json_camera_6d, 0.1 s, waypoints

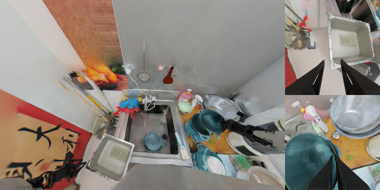R 605 209 596, 8 3 100, 90 43 -9, 8. L -415 466 552, 47 15 87, 87 8 -48, 45. Base. Camera 1092, 0 -62 -79
{"right": {"position": [0.605, 0.209, 0.596], "rotation": [0.432, -0.902, -0.009, 0.898, 0.432, -0.087], "gripper": 0.008}, "left": {"position": [-0.415, 0.466, 0.552], "rotation": [0.144, -0.986, 0.088, 0.874, 0.085, -0.479], "gripper": 0.045}, "base": [0.000, 0.000, 0.000]}

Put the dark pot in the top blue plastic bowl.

{"right": {"position": [0.605, 0.208, 0.597], "rotation": [0.436, -0.900, -0.013, 0.896, 0.436, -0.080], "gripper": 0.000}, "left": {"position": [-0.419, 0.469, 0.553], "rotation": [0.122, -0.988, 0.098, 0.878, 0.061, -0.475], "gripper": 0.045}, "base": [0.000, 0.000, 0.000]}
